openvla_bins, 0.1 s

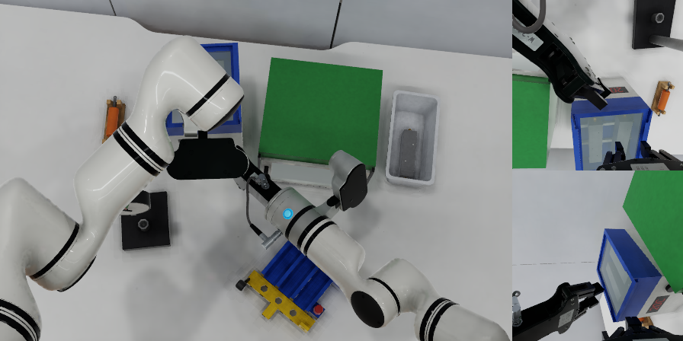R -57 -33 938, -66 -59 47, 18 48 86, 0. L -99 -111 933, -14 -10 98, -99 4 -14, 26. Camera 1025, 0 -32 -95

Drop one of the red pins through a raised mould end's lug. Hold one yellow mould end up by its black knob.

128 128 128 128 128 128 0 128 128 128 128 128 128 116
